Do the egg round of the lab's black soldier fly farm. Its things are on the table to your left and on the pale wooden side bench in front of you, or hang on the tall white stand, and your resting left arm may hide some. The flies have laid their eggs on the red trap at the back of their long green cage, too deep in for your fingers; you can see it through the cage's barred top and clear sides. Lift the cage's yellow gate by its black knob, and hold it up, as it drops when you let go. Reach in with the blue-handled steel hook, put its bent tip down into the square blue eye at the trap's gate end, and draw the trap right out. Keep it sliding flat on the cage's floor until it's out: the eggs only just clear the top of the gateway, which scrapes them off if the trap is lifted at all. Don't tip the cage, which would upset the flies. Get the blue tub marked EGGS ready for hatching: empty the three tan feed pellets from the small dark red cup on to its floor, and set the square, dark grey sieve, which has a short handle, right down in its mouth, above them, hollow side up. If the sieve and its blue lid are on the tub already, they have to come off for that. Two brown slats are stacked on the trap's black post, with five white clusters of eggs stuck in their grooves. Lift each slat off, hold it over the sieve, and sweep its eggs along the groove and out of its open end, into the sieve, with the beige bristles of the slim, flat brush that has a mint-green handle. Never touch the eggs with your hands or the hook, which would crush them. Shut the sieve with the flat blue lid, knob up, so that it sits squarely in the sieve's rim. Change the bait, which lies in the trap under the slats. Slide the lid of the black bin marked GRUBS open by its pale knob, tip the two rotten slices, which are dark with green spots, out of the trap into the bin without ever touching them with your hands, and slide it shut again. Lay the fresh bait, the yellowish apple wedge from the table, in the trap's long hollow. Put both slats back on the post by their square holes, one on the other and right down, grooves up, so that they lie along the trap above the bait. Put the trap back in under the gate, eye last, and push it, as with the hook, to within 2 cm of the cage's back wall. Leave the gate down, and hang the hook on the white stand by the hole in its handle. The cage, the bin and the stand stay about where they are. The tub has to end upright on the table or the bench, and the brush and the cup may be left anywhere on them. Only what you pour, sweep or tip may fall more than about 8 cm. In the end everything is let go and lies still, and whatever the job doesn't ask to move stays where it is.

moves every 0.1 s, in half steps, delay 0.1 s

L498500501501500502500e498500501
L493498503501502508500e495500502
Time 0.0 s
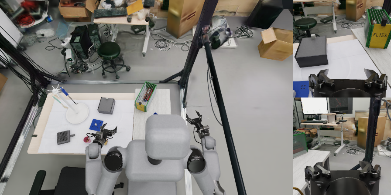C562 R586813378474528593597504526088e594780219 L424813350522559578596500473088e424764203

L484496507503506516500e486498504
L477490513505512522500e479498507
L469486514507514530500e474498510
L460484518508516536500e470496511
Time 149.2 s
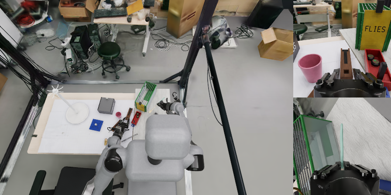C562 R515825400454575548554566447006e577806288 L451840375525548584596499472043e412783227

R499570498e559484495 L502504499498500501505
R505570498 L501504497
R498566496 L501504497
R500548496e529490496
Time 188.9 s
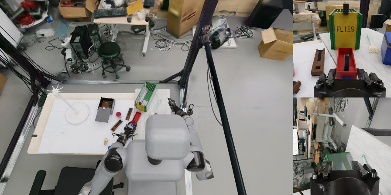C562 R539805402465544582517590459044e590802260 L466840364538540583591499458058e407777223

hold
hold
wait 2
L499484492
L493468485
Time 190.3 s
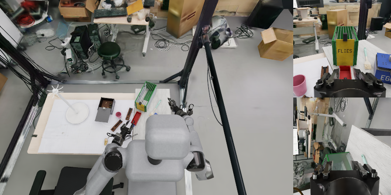C562 R539805402465544582517590459044e590802260 L463812357538540583591499459023e402759214

hold
hold
hold
L482510504496498502500e495498502
L433532517490494507500e486500513
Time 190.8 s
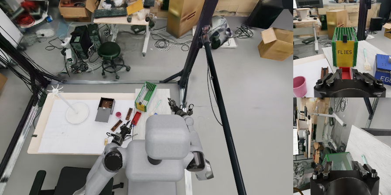C562 R539805402465544582517590459044e590802260 L463812357538541583591499459021e400758215

L368552538482486513500e472502526
L309548558481478515500e461502540
L278518572482474515500e457500546
L271484575486472508500e458500548
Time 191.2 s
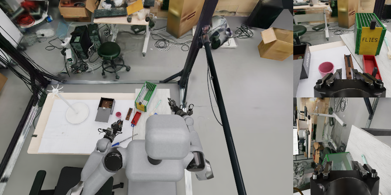C562 R539805402465544582517590459044e590802260 L430822366524556579596500471021e395758220

L294448574493472503500e461498544
L335436557497476499500e468496536
L398448537502486499500e480496524
L455476516e492500510
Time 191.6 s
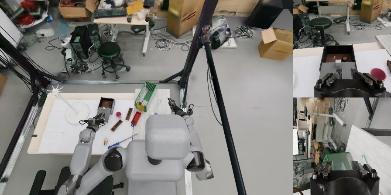C562 R539805402465544582517590459044e590802260 L401813376513559580599499485021e389758227

L489496505
hold
hold
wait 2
L502508504499500498486
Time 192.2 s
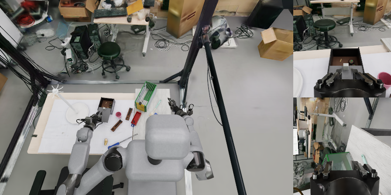C562 R539805402465544582517590459044e590802260 L397811378511559580599499487021e388757228

L501514508500500500486
L501526517500500500491e470476527
L503536525e464472536
L504546523
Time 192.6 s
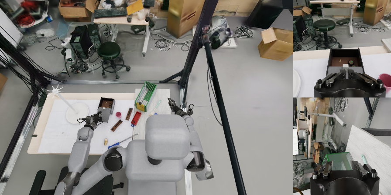C562 R539805402465544582517590459044e590802260 L398815381512558581599499486005e385756232

L505546522
L504538524
L503538525e480498538
L502522530e479494540
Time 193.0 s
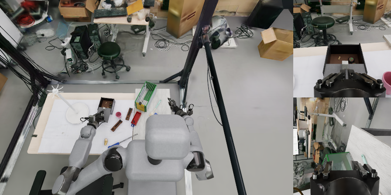C562 R539805402465544582517590459044e590802260 L399823386512558580599499487005e381756239

L503512531
L506500548
L505500559
L506496567
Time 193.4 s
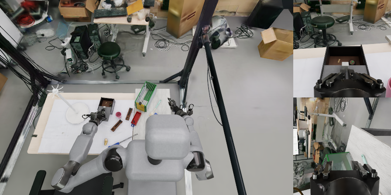C562 R539805402465544582517590459044e590802260 L400825394512559580599499486005e377757249

L507496569
L507496569e487510569
L507496569e491510568
L504496553
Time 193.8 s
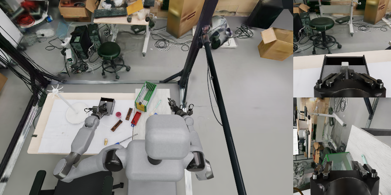C562 R539805402465544582517590459044e590802260 L402825408512559580599499486005e375760261

L502498539
L501498526
L501500517e496496520
L499478494e483464501
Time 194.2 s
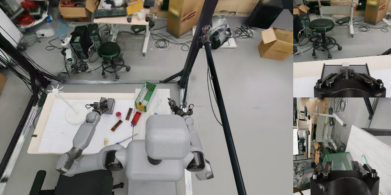C562 R539805402465544582517590459044e590802260 L403825413512559580599498487005e374759266

L495456474
L498428466
L501416462
L503420448496500502540e489438452
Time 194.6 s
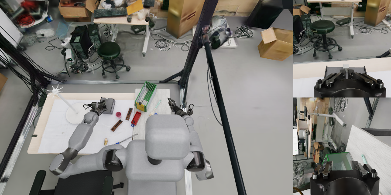C562 R539805402465544582517590459044e590802260 L401813407511559580599498487005e372750261

L505434434495500502540e503466435
L507454442495500502540
L504468456498500501521
L504482479500500500509e504490479
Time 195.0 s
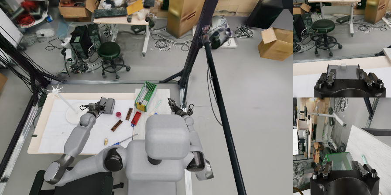C562 R539805402465544582517590459044e590802260 L402803396510562578599499487052e372745253

L501494493e496482495
hold
hold
hold
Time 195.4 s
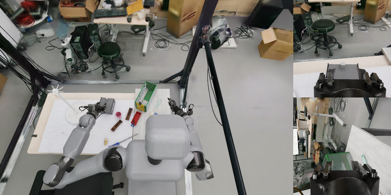C562 R539805402465544582517590459044e590802260 L402802395511562578599499487054e372744251

hold
L501506506500500500460
L502516510502500499460
L497534519502500499463
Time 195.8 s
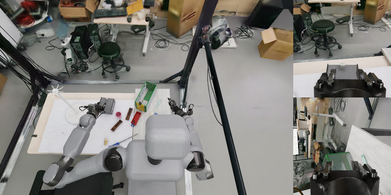C562 R539805402465544582517590459044e590802260 L403803397511561578599499487025e371742253

L495546524500500500482e479452551
L494550527501500502494e476440564
L495556524
L495560522
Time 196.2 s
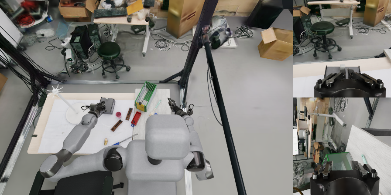C562 R539805402465544582517590459044e590802260 L403812402511560580599498487005e368730266

L492552526499500503500
L489552525501502502500
L489560518498504505500
L493554514
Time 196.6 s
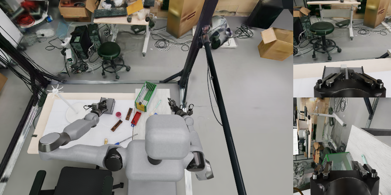C562 R539805402465544582517590459044e590802260 L402820409512558581599498487005e368713288

L500534520
L501516522
L500508520
L498502516
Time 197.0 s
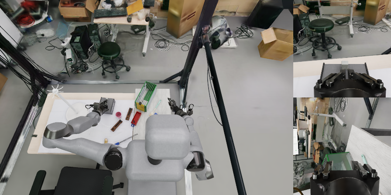C562 R539805402465544582517590459044e590802260 L402825412512559580599499486005e371710300

L499500512
L498500505
hold
L498482490
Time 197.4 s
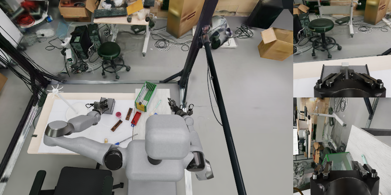C562 R539805402465544582517590459044e590802260 L403825414512559580599499486005e371710299

L495466478
L496444471
L498428470
L503432483504498498540
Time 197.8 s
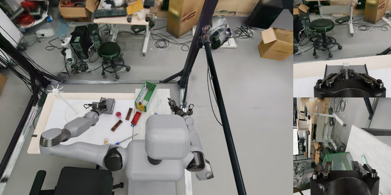C562 R539805402465544582517590459044e590802260 L400816407511561578599501485005e368717284

L510444498506496495540
L509458509506498493540e506544464
L503480507504500498521e499494498
L501500497500500500509
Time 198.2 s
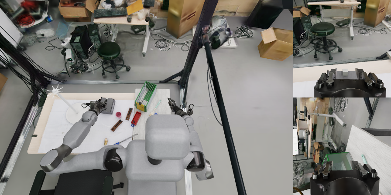C562 R539805402465544582517590459044e590802260 L401809407511559580599499487052e367734266

L500504496
hold
hold
hold
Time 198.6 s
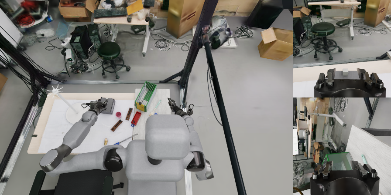C562 R539805402465544582517590459044e590802260 L401809407511559580599499487054e367735265

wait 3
L505504496e500504496
L520516480498504496500e504520480
L536532458499508492500e511540457
L547542435497508488500e520556434
L553548414496506486500e533564413
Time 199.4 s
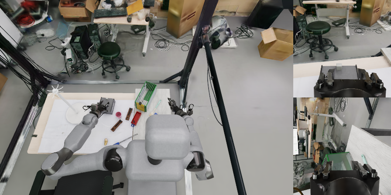C562 R539805402465544582517590459044e590802260 L408815399518559579598495482054e370741257

L553544399496506486500e548564393
L544544384494504487500e564558374
L528538373493500490500e582546362
L512532363493496494500e600530356
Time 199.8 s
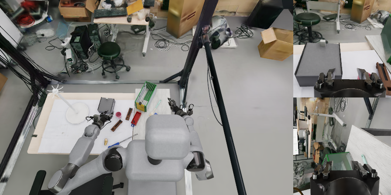C562 R539805402465544582517590459044e590802260 L417824377525560576597486479054e383752235

L497526357491494500500e614508354
L483524350487490506500e625488364
L471518349483488512500e633472376
L467514350482486513500e632458394
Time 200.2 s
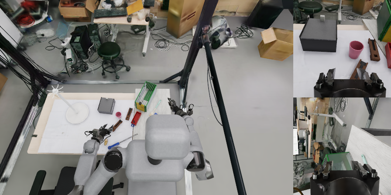C562 R539805402465544582517590459044e590802260 L414829347519568571598489484054e406752209

L462508359480486514500e626450414
L465504369478488514500e613448435
L470498391482490513500e596452454
L477496416484492509500e572462470
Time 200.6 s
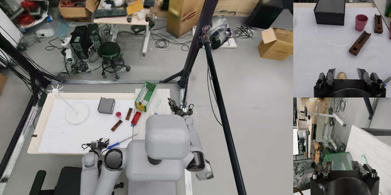C562 R539805402465544582517590459044e590802260 L408830321507578562600496493054e427744194

L485498448490494507500e543476483
L492498482e517490494
L498500496
hold
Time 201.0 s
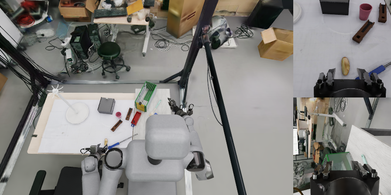C562 R539805402465544582517590459044e590802260 L406830314503581559600499496054e435740191

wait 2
L498510505500494500500
L500522511500490500500
L507540521500484500500e478522510
L507552525499480498500e472530515
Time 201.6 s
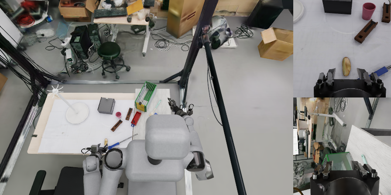C562 R539805402465544582517590459044e590802260 L405834316497581559600501504054e435744192

L514550520498490496500
L508538518
L500526511e455496512
L500518509e446480511
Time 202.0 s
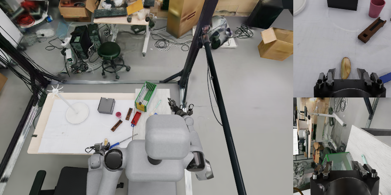C562 R539805402465544582517590459044e590802260 L407841321495581559600499509054e430748194

L502512499500500500464
L501508497500500500464
L498506496497500499474
L498504496498500501491
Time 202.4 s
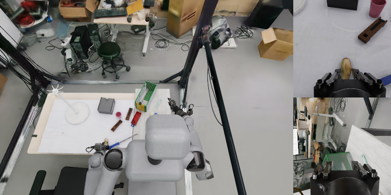C562 R539805402465544582517590459044e590802260 L407843321496581559600499509026e425746195

L497502499500500500493
L499502498500500500493
L499502498499498498493
L499486498
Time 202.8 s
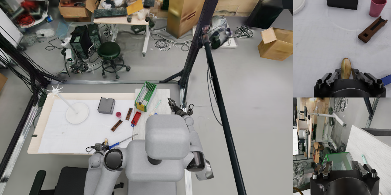C562 R539805402465544582517590459044e590802260 L407843321496581559600499509026e425745195

L499472498
L501440502e472440497
L502418504e467418495
L502428504
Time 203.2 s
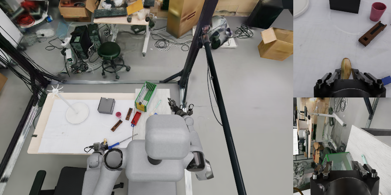C562 R539805402465544582517590459044e590802260 L407833320496581558599498510026e423739194

L501448502
L503474503e484464503
L503490503e480472505
L504498500
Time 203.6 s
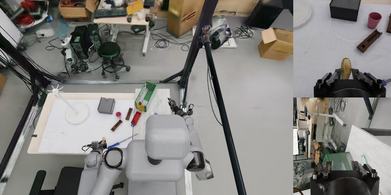C562 R539805402465544582517590459044e590802260 L406827320495581558600499510026e421731194

L503498503
L504496505
L504496505
L502498504
